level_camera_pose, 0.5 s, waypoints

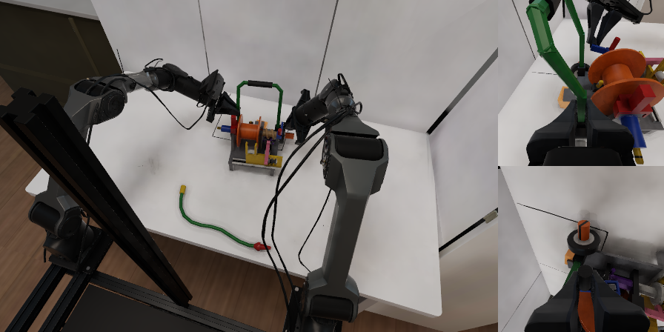R 126 681 630, -37 85 37, -15 34 -93, 15. L -39 674 684, 87 48 -13, -16 1 -99, 10. Camera 799, 0 82 57, 100 0 0
R531670408463585537485534407015 L490669421587548487484501401010

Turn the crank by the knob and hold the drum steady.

R531681405463585537485534407000 L491670421586548486483501401000
